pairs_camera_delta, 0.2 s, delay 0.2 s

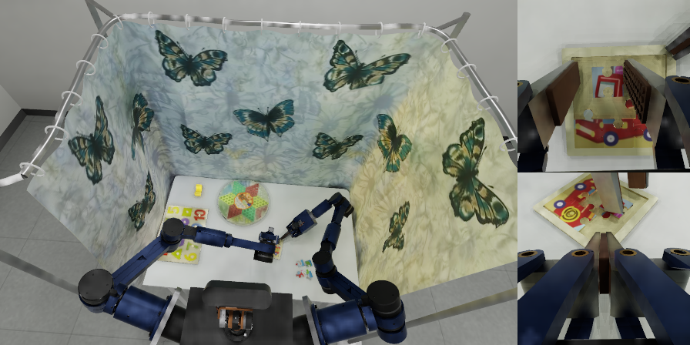R 127 325 1440, -70 63 33, -44 -75 50, 0. L 53 330 1429, 4 25 97, 97 21 -10, 38. Camera 1390, 2 -57 -82

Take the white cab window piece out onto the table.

R: position x=+1 y=+2 z=+0 rotation rx=-0.3 ry=+0.5 rz=-0.5 | L: position x=+4 y=-1 z=-1 rotation rx=-0.1 ry=+0.4 rz=-0.4 grip=+1
